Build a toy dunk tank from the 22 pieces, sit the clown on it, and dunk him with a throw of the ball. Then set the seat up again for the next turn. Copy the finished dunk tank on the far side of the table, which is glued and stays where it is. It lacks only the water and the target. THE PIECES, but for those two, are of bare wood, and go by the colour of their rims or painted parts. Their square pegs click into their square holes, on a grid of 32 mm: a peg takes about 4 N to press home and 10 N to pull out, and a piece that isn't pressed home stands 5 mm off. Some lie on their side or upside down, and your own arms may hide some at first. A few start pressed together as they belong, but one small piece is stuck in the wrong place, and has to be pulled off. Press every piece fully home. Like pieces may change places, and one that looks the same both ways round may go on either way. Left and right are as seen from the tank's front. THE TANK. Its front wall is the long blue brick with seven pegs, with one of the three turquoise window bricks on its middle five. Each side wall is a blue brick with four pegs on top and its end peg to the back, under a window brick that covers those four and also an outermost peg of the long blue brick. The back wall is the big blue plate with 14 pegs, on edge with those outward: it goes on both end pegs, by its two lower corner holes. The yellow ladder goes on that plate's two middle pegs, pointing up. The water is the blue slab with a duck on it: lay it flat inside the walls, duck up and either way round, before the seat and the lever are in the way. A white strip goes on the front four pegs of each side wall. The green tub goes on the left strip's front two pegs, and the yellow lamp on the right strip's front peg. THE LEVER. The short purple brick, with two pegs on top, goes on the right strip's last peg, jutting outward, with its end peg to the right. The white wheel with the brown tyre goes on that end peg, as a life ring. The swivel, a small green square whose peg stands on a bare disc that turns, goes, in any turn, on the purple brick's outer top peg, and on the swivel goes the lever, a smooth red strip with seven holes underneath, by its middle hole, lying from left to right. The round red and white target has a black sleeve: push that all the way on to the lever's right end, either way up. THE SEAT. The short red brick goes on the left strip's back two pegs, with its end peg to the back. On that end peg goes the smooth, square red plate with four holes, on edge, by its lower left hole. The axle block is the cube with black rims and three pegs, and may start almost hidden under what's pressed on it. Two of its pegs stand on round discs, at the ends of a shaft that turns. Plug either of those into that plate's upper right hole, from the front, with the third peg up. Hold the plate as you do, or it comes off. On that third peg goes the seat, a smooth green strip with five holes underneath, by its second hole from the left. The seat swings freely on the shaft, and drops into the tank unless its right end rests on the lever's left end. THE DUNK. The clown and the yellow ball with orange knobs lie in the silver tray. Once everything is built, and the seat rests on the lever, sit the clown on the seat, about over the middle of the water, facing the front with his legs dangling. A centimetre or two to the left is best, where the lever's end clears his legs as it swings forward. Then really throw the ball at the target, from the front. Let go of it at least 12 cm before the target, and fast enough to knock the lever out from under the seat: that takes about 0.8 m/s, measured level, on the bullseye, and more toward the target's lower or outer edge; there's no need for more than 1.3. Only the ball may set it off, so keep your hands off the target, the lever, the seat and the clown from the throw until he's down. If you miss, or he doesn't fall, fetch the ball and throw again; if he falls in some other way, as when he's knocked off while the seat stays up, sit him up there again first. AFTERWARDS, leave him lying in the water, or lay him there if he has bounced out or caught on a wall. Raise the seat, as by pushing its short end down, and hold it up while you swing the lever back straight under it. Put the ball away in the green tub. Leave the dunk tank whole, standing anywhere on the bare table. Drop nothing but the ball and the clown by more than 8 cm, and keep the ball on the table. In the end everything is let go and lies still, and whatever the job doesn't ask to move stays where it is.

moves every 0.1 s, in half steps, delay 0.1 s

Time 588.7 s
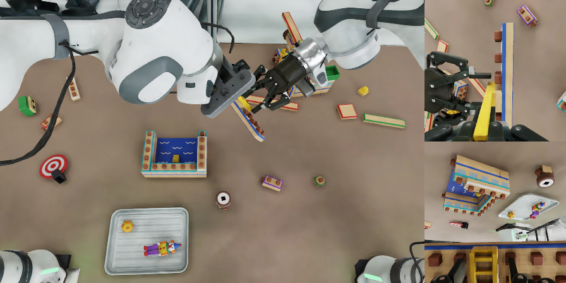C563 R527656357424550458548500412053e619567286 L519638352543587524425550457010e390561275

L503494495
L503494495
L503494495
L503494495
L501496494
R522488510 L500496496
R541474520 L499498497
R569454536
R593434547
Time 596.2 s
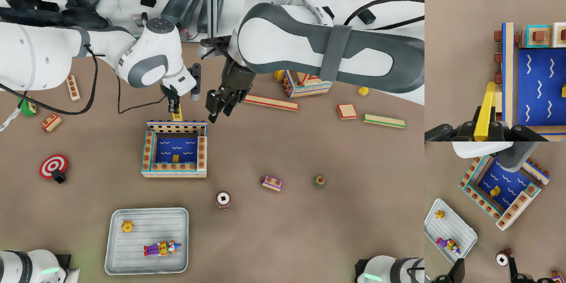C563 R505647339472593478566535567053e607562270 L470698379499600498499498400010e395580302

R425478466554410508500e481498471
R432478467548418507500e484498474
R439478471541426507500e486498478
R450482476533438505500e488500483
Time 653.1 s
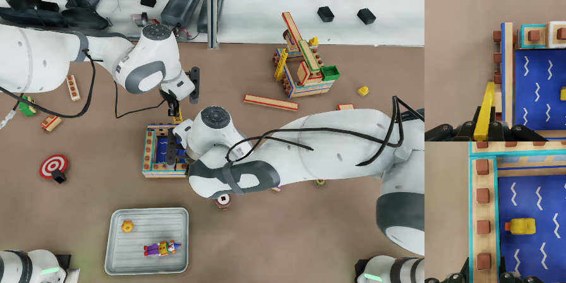C563 R481716330474596502500498600032e578585277 L470700377501600499500499400010e394579301

R506516505 L494502480
R506516505 L494504480
R506516505 L494504480
R506516505 L494504480
R506516505 L494504480
R506516505 L494504480
R506516505 L494504480
R506516505 L494504480
R506516505 L493502477
R506516505 L494502475
R506516505 L493502472
R506516505 L494502471
R506516505 L494504471
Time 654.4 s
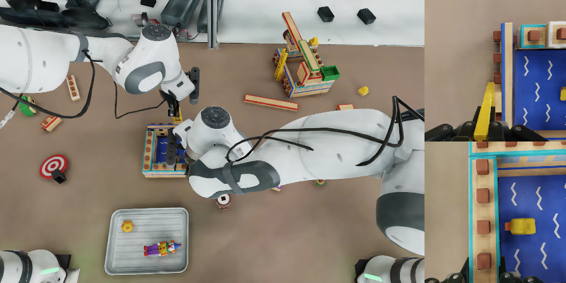C563 R481716330474596502500498600032e578585277 L470700377501600499500499400010e394579301

R506516505 L494504471
R506516505 L494504471
R506516505 L494504471
R506516505 L494504471496500505491
R506516505 L494504471496500505491
R506516505 L494504471496500505491
R506516505 L494504471496500505491
R506516505 L493504472496500505491
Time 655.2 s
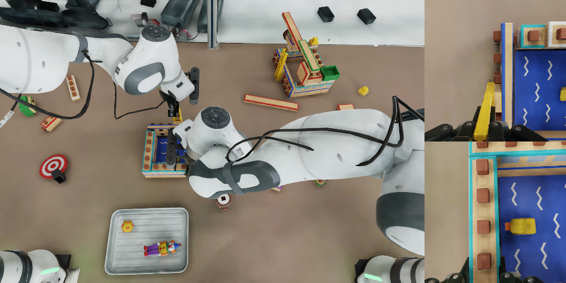C563 R481716330474596502500498600032e578585277 L470700377502600500501500400010e394579301

R506516505 L493504472496500505491
R506516505 L493504472496500505491
R506516505 L493504472496500505491
R506516505 L493504472496500505491
R506516505 L495500487
R506516505 L496498498498500504491
R506516505 L497496505
R506516505 L498494513499500502491
R506516505 L498492519
R506516505 L498488523
R506516505 L496484527496502503491
R506516505 L497484525
R506516505 L496484522
R506516505 L498488519
R506516505 L499488515
R506516505 L499488515
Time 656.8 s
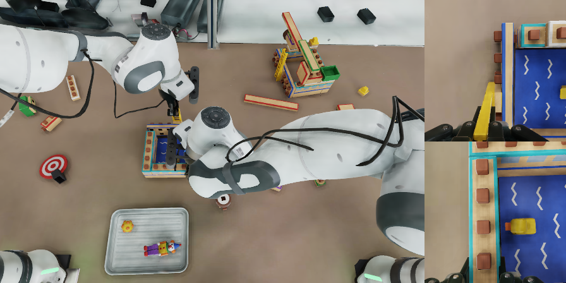C563 R481716330474596502500498600032e578585277 L470699377501600500501500400010e394579301

R506516505 L499488515
R506516505 L499488515
R506516505 L499488515
R506516505 L499490515
R506516505 L502494514
R506516505 L503498512
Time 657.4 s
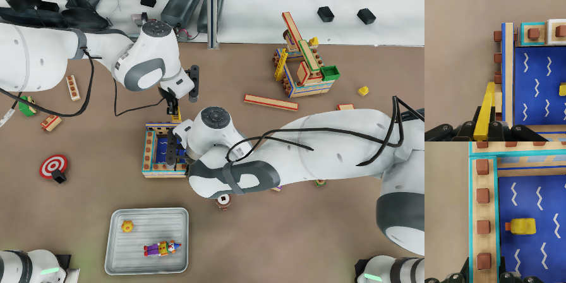C563 R481716330474596502500498600032e578585277 L469698377500600499500499400010e394579301

R506516505 L504502511
R506516505 L505506509
R506516505 L505506509
R506516505 L505508509
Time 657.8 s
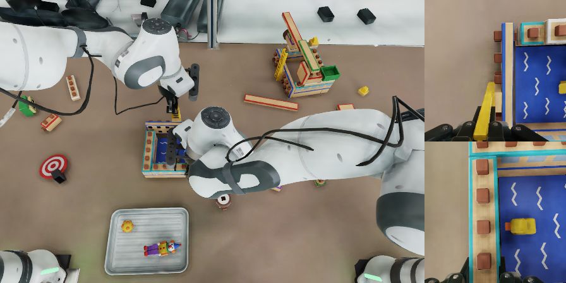C563 R481716330474596502500498600032e578585277 L469697378500600498499498400010e394579301

R506516505 L505508509
R506516505 L505508509
R506516505 L505508509
R506516505 L505506509
R506516505 L505506509
R506516505 L504504506
R506516505 L504504506
R506516505 L503502504
